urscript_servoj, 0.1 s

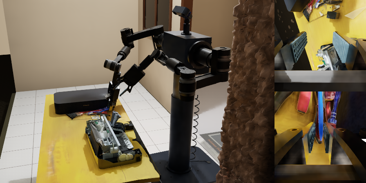R joints -15 79 -65 62 94 47, 457 -232 32, 11 -33 -94, 12 -93 35, 15. L joints 2 76 -108 -48 74 18, 452 -32 226, 60 -31 -73, -65 34 -68, 48. Camera 950 1675 873, -32 -88 -34, -94 35 0
servoj([-0.2551, 1.3857, -1.1302, 1.0759, 1.6357, 0.8289]) # right
rq_move(211) # right
servoj([0.0350, 1.3207, -1.8768, -0.8365, 1.2881, 0.3163]) # left
rq_move(109) # left

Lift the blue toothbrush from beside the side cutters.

servoj([-0.2578, 1.3888, -1.1249, 1.0729, 1.6334, 0.8253]) # right
rq_move(204) # right
servoj([0.0404, 1.3219, -1.8741, -0.8296, 1.2927, 0.3143]) # left
rq_move(105) # left
